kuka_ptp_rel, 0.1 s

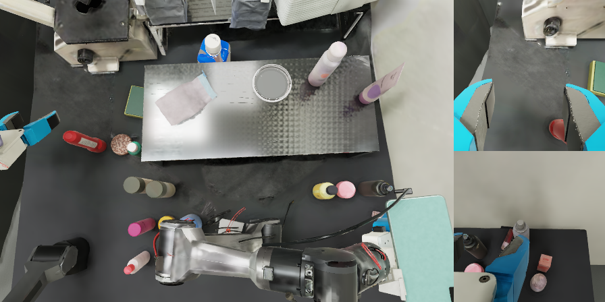R joints -97 43 -58 7 62 128, -5 -539 249, -2 -72 -69, -100 3 0, 74. L joints -2 59 -59 6 46 130, 358 271 178, 71 0 -71, -1 -100 0, 80. Camera 120 -193 855, 15 0 -99, -10 -100 -1

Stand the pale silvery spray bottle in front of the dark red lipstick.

END
